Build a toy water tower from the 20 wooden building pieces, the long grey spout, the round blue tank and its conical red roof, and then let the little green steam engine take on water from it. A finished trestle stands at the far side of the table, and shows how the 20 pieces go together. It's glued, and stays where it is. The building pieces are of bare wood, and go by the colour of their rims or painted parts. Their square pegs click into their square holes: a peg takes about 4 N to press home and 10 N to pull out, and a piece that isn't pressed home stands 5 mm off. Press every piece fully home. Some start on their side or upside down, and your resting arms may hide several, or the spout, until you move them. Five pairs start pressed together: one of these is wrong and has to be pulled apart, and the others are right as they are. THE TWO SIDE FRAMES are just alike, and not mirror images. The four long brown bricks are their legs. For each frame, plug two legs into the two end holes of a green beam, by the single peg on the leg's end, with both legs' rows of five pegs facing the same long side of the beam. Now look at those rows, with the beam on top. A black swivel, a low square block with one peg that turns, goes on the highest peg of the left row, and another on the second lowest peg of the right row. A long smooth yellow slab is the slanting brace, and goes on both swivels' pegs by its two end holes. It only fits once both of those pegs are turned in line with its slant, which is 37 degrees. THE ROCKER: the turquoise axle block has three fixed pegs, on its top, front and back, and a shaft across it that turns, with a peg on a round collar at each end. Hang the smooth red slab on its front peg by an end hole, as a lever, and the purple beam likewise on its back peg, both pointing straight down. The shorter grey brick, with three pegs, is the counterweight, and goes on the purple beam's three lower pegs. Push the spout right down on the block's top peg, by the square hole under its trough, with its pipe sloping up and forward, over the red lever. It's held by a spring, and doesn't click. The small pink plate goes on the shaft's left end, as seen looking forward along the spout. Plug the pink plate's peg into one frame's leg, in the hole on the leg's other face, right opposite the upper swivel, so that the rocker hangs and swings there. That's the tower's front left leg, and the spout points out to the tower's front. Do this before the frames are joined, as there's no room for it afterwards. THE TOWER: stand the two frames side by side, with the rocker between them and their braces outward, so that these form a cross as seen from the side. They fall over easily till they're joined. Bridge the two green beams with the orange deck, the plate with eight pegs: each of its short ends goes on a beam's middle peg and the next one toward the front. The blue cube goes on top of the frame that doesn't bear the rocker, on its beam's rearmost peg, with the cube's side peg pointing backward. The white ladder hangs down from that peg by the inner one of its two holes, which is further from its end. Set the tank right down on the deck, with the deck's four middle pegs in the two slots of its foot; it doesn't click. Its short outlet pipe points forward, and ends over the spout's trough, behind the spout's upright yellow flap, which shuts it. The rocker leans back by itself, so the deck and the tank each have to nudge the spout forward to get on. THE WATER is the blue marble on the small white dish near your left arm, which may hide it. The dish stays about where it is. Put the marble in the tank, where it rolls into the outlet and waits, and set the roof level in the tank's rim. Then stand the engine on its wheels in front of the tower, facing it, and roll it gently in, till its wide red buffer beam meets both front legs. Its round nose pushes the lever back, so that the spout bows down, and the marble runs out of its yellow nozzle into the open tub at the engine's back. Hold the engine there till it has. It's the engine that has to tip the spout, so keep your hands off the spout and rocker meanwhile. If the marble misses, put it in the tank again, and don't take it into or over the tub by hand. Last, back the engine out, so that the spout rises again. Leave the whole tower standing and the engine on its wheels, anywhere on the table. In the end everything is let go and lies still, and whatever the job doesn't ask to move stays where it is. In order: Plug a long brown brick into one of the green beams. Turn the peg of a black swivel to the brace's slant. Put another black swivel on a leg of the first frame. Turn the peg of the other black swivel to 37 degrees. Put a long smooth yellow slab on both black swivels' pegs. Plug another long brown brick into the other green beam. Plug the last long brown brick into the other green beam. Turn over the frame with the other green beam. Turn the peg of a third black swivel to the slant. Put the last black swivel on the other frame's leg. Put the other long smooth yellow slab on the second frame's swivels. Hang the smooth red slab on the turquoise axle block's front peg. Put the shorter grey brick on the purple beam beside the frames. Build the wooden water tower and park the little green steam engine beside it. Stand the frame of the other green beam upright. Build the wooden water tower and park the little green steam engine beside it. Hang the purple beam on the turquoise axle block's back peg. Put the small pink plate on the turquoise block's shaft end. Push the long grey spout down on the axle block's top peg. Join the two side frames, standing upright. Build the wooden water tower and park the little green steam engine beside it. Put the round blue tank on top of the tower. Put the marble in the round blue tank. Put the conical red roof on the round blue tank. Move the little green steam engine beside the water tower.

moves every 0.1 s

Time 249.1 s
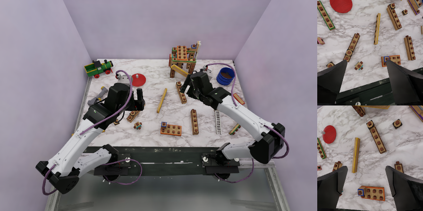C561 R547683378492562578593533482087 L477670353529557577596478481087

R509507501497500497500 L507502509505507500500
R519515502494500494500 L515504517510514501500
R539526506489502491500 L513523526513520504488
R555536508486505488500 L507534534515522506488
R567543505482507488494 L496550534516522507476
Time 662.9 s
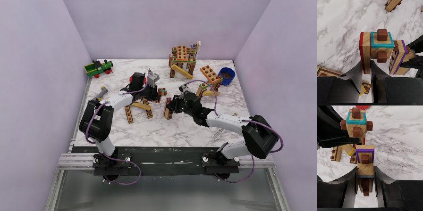C561 R521707369442546567580545539031 L507708383575553539561465429015

R489468517509502511490 L502494505503500498490
R490467516509502510490 L501497503
R491469515509502509490 L500499500
R492470515509502508490
R492471514508502508490
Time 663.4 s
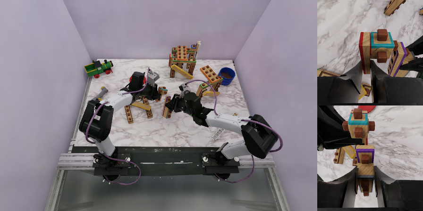C561 R520704370441542569579548539031 L508707384576551540560466428015

R493475512507501506490
R495481509506501505490
R497490505503500503490
R500498501
R501502499
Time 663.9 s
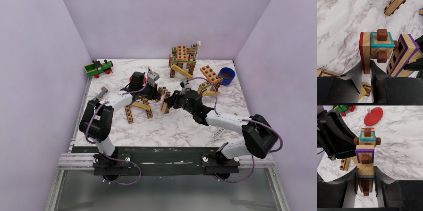C561 R518698373439534572576550541031 L508707384576551540560466428015

R500503498
R500503498
R500503498
R500503498
R500503498
R500503498
R500503498
R500503499
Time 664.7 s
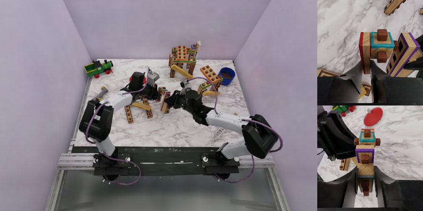C561 R518698373439534572576550541031 L508707384576551540560466428016

R500503499
R500503499
R500502499
R500502499
R500502499
R501502499
R501502500500500500490
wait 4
R500502502
R500502502
R499502502
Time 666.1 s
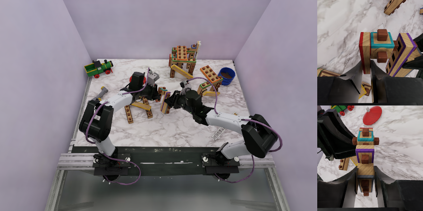C561 R519699374440535572577549541031 L508707384576551540560466428016

R499500502
R499498502
R499498502
R499497502
R499497502
R499497501
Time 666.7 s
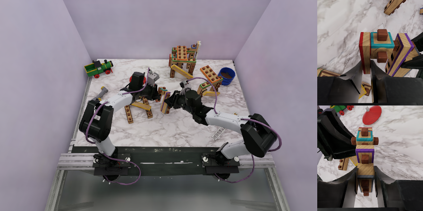C561 R518699374440535572577549541031 L508707384576551540560466428016

R499497501
R498498501
R498499502
R497501502
R498501503
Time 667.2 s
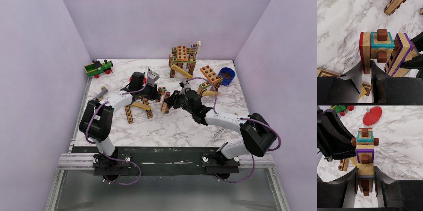C561 R518699374440534572577550541031 L507707384576551540561466428016

R498500503
R498499502
R499499502 L502499500
R499498501 L502499499
R499498501 L502499499
R499499501
R499499501
R499498501
R499499501
R499498501
hold
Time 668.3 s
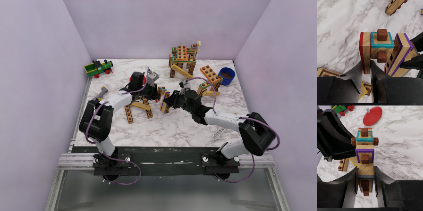C561 R518700375439534572576550541031 L507707384576551540561466429016

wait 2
R501502499
R501502499
R501502499
R501502499
R501502499
R501502499
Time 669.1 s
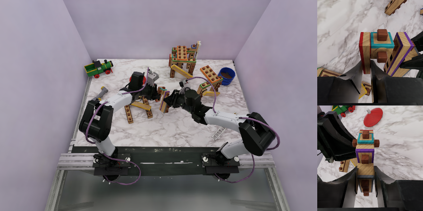C561 R517699375439533572576550541031 L507707384576551540561465428016

R501502499
R501502499
R501502499
R501502499
R501502499
hold
R498503503 L505497495500503498490
R495504507 L510494489499507495490
R495505507 L518488480498512493490
R496506507 L525483472498517490490
R497506506500501499490 L531479466498520488490
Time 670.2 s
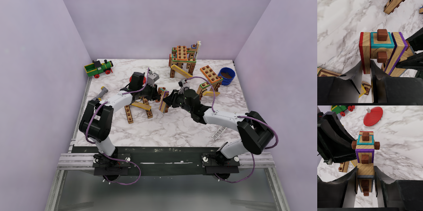C561 R516700376439534572576550541031 L507707383576552539560465428016

R497506506 L536474461499523487490
R497506506 L535475461499523487490
R497506506 L535475462499523487490
R498506506 L533476465499521488490
R498506506 L531478468500519490490
R498505505 L522484479501513493490
R498503504 L513490490501507496490
R499501503501500499490 L505495498501503498490
R499499502 L498499505501499500490
R499499502 L498499504
L499498504
R499499502 L499498503
L499498504
R499499502 L499498503
L499499503
L499499503
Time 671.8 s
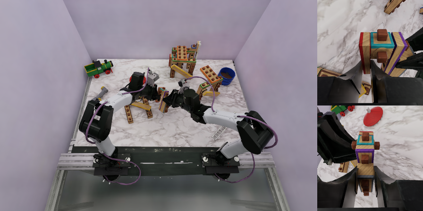C561 R516700376439534572576550541031 L507707383576552539560465429016

L500499503
L500499502
L501499502
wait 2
R500502501 L506497495501504498490
R499503501 L511494489501509497490
R499503502 L514491486502512496490
R499504502 L517489483503515496490
R500505502 L520488480503517495490
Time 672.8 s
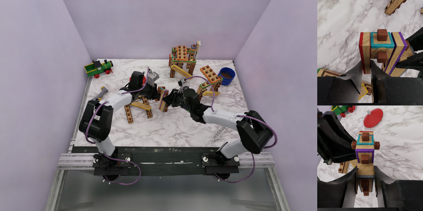C561 R516699377439533572576549542031 L507706384576551540560468427016

R499506501499500499490 L523487476503519494490
R499507500 L525486473502520493490
R499508500 L526486471503522493490
R500509500 L528485469503524492490
R500509500497500499490 L530484467503525492490
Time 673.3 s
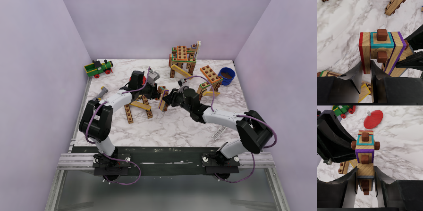C561 R516699377439532573576549542032 L507705385577550540558472424015

R499510500497500499490 L532483464502527491490
R500510500497500499490 L533482461501528490490
R500511499497500499490 L535482458501529489490
R500512499497500498490 L537482455499530488490
R500512499497500498490 L538481453499530487490
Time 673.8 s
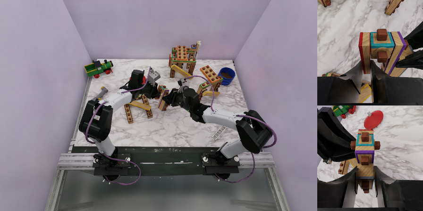C561 R516698377439532573576549542032 L507704386577550540556477420015

R500513500496501498490 L540480451498531487490
R500513500496501498490 L538483455498528488490
R500512499496501498490 L536484459498525490490
R501511498496500499490 L526492471497518493490
R502508497497500499490 L516498484497510496490
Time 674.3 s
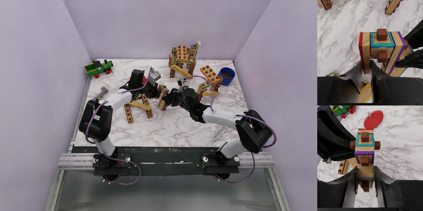C561 R515699378439532573576548543031 L507704386577550540555480419015

R503506497497500500490 L507505491496505498490
R502504495 L498510499496500500490
R502504495 L499510498496500500490
R502504495 L499510497496501500490
R502504495 L501510496496501500490
R502504495 L501510496496501500490
R502504495 L501510496496501500490
R502504495 L501509496496501500490
R502504495 L501509497496501500490
R502503496 L500507497497501500490
R501501497 L500505498
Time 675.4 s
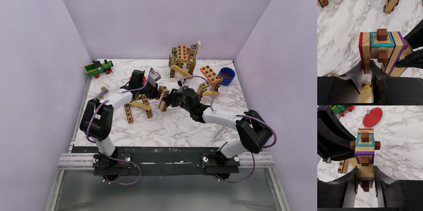C561 R516700377440535572577549541031 L507705386578550537554477419015

R501500498 L499503499
L498503500
L498503500
L498503500
L498503500
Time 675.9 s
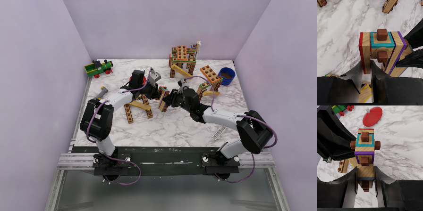C561 R516700376440535572577549541031 L508705385579550536553476418015

L498502501
L498502501
L498502501
L498502501
L498502501
L498502501
L498502501
L498502501
L498502501
L498501501
L498501501
L498502501500499501514
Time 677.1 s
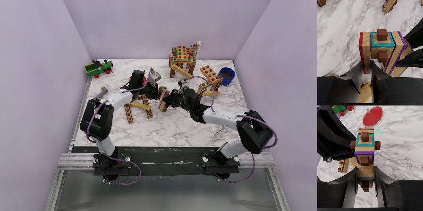C561 R516700376439535572577549541031 L508706385579550536553476418015

L498501501500499500511
L498501501500499500510
R499497501
R498496502
R499496501
R499496502
R499496501
R498496501
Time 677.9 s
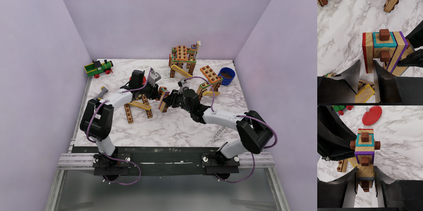C561 R516701376440535572577549541031 L507706386578551537553477419026

R499496501
R499496501
R498497501
R499497501
R499496501
R499497501
R499497501
R499497501
R499497501
R499497501
R499497501
R499497501
R499497501
R499497501
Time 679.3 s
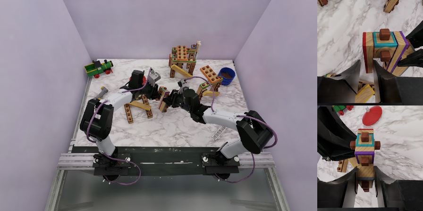C561 R516700376440535572577549541031 L507706386578550537554477419026

R499498501
hold
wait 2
L495496494499500502500
L488493488498499504500
L479491481498503507500
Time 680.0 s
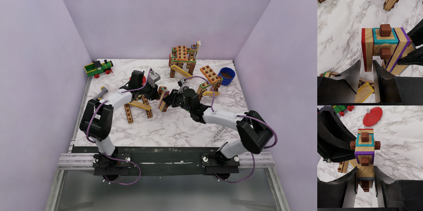C561 R516700376440535572577549541031 L506706384577552536554476419026

L471488476500506510500
L455488477502511513507
L443490478503516515507
L432486483505520514513
L429478487509523512508
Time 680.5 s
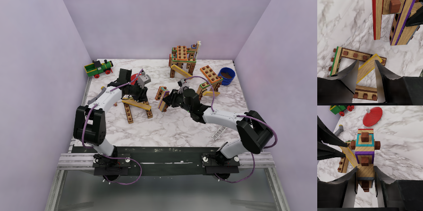C561 R516700376440535572577549541031 L485704380571564530550485415037

L429484492511523507514
L431495495511523503509
L435515499508521498515
L439530504506519495509
L445537503506515491513
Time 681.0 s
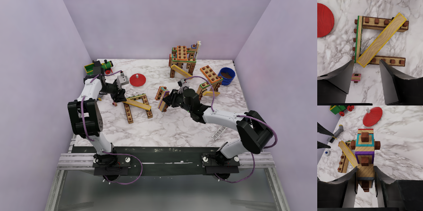C561 R516700376440535572577549541031 L453709383572565526537496407057

L448534503508511489508
L456524502510507488508
L462517503511505488500
L475509502509503489500
L483504501507502490500
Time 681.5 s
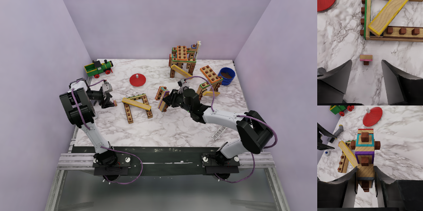C561 R516700376440535572577549541031 L433723383578556528534500406065

L495497501504502492500
L502492501503501493500
L506490502501501494500
L507490501500501494500
L506490501500500494500
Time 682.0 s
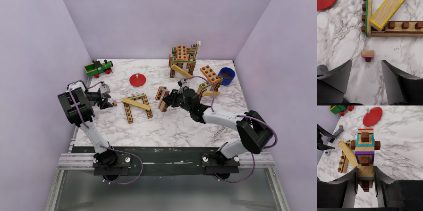C561 R516700376440534572577549541031 L431724383579554529533503406065

L506490501499500494500
L506492500499500495500
L504495499498500496500
L503499498498500497500
L502500498
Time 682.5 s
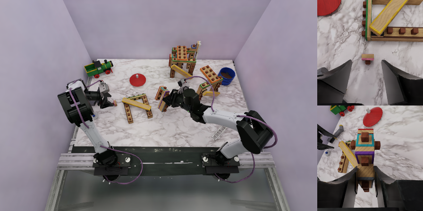C561 R516700376439534572577549541031 L433722384582550529533501406065

hold
hold
hold
L501512504502500502500
L504523507503500502500
L507528505501500501500
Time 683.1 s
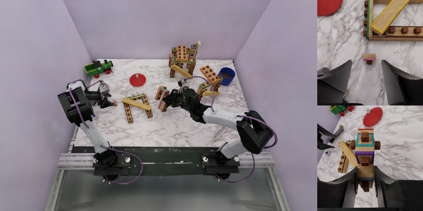C561 R516700376439534572577549541031 L432724385581550530533503406065

L510532500
L510524498497500499500
L507515498
L504508499
L504507497
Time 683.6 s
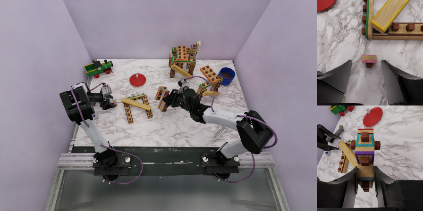C561 R516700376439534572577549541031 L434729385581550530533503406065

L504507497
L505507497
L504506496
L504504497
L502502499
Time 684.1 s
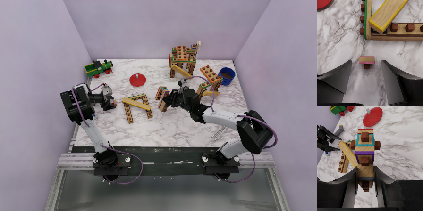C561 R516700376439534572577549541031 L435730384581550529533501406065

hold
L500500500500500500460
L500500499500500500460
L500500499500500500460
L500500499500500500470
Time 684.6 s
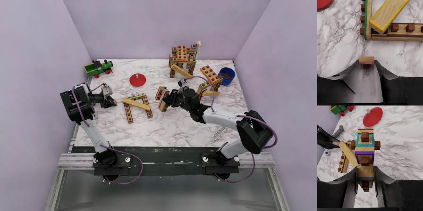C561 R516700376439534572577549541031 L435730385582550529533501406031

L500500499500500500471
L500500499500500500471
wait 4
R516517498500499480490 L503489493496500499490
R532533496499499459490 L507477487492500496490
R536527496501497450490 L505455491493499497490
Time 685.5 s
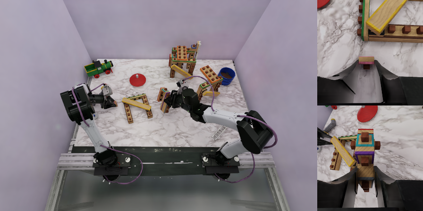C561 R520704376445543571583536542031 L436730382583549527533495406031

R536512498503495448490 L501432498495499498490
R527499497503494458490 L496418515500496503490
R521495495502494467490 L496413523502493505490
R517500494500496476490 L521433522497491504490
R515505493499498483490 L544454521492491503490
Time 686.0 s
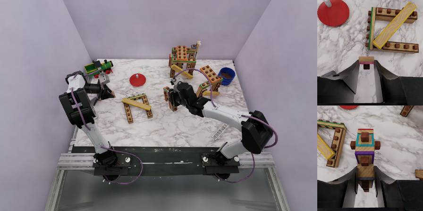C561 R526702378460557572588502548031 L439707388581550530538494408031

R511505493499499488490 L569475519488491500490
R508503494499499492490 L581487519487490499490
R505501495499499494490 L584492512486487496490
R504500496499500495490 L583488513488485494490
R503499497499500496490 L581479508491485492490
